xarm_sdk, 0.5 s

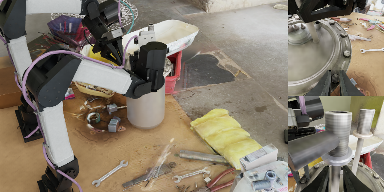R 357 30 298, 26 96 -5, 96 -26 4, 17. L 305 85 249, 23 -81 -54, -96 -27 0, 11. Camera -86 -905 859, 35 74 -58, 90 -44 0
right.set_servo_cartesian([357.2, 29.5, 298.3, 139.4, -86.3, 115.4])
right.set_gripper_position(162)
left.set_servo_cartesian([305.1, 84.6, 249.4, -179.8, -57.3, -74.4])
left.set_gripper_position(101)

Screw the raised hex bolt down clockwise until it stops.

right.set_servo_cartesian([357.0, 29.6, 298.3, 138.9, -86.3, 116.0])
right.set_gripper_position(0)
left.set_servo_cartesian([307.1, 84.5, 250.8, -179.8, -57.3, -74.9])
left.set_gripper_position(161)
